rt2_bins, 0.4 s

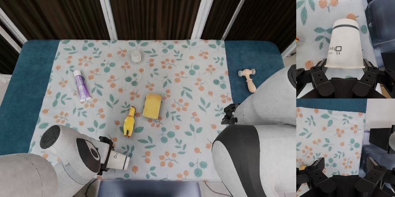R 330 -242 305, -2 0 -100, -100 -2 2, 85. L 316 152 37, -7 -30 -95, -97 23 0, 70. Camera 211 -16 867, 41 0 -91, -3 -100 -1

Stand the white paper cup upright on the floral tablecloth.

0 128 128 128 128 128 128 0 128 128 127 127 128 129 44
